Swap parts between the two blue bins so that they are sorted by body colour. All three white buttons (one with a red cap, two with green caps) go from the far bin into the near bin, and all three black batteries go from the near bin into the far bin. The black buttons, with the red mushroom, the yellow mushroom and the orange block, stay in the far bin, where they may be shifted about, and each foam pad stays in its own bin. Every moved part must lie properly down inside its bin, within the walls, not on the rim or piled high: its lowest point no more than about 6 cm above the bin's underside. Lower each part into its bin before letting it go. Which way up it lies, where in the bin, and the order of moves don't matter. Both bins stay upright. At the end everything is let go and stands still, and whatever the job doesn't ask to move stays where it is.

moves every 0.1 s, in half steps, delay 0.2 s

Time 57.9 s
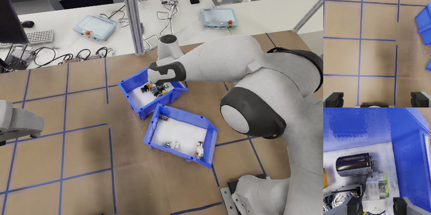C566 R505685373498600497590503543036e556570288 L400608273502600500597498524078e426535157

R500508502500500500463
R500504502500500500463
R500498502500500500473
R500500500500500500473
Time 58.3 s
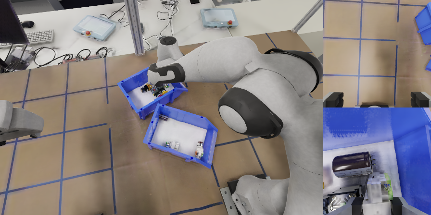C566 R505687373498600497590503543028e555570289 L400608273502600500597498524078e426535157

R500500500500500500473
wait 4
R500462502
R502424502
R502388498
R505386495
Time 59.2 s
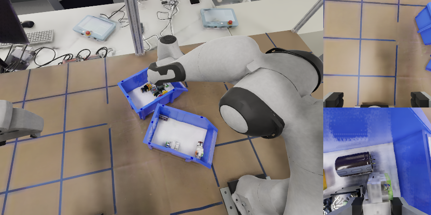C566 R504680374498600497590503543028e557567287 L400608273502600500597498524078e426535157

R510400484500504500490
R516404473500506498490
R529432453500510498490
R535460444500512498490
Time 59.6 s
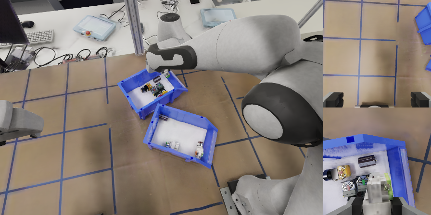C566 R506657372497600497591504541028e562555280 L400608273502600500597498524078e426535157

R538484439500514500490
R522490464502508500490
R523490462502508500490
R531498451500512500490
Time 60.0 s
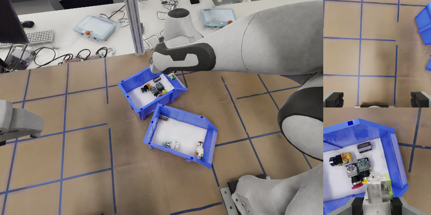C566 R512650361497600497594503533028e568545271 L400608273502600500597498524078e426535157

R543502434500516500490
R526494456502510500490
R523496460502508498490
R529502451500512498490
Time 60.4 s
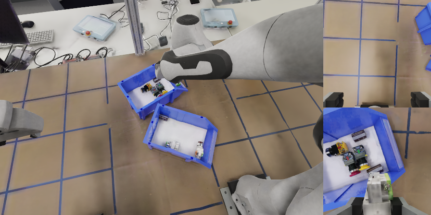C566 R518650351497600497597503525028e573539265 L400608273502600500597498524078e426535157

R541502433502514500490
R528496457502510502490
R525498460502510500490
R531502453500514498490
